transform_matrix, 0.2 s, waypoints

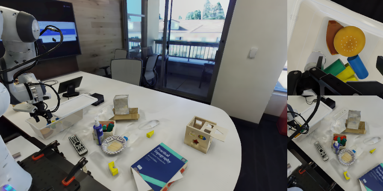R 331 460 89, 0 -1 -100, -31 95 -1, 88. Camera -12 -520 669, 78 44 -43, 49 -87 0
matrix: -0.950 -0.313 -0.002 0.331 -0.313 0.950 -0.009 0.460 0.005 -0.008 -1.000 0.089; gripper: 0.088

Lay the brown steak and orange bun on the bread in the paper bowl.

matrix: -0.978 -0.208 0.002 0.323 -0.208 0.978 -0.017 0.464 0.001 -0.017 -1.000 0.052
